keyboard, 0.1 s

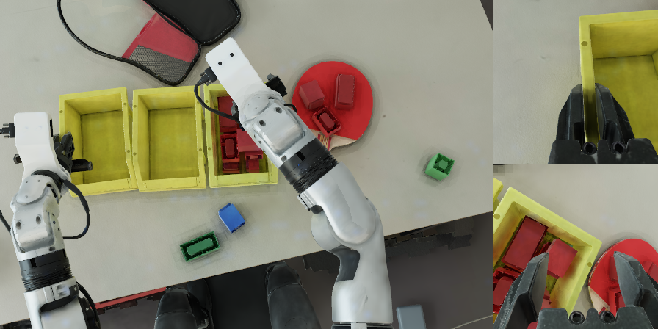R 14 715 319, -8 78 62, 82 -30 49, 59. L -314 766 257, -8 60 80, 100 0 10, 11. Camera 838, 0 96 26, 100 0 0

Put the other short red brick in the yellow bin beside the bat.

R> d10 r3 s3 k1 j1 z4 L> x11
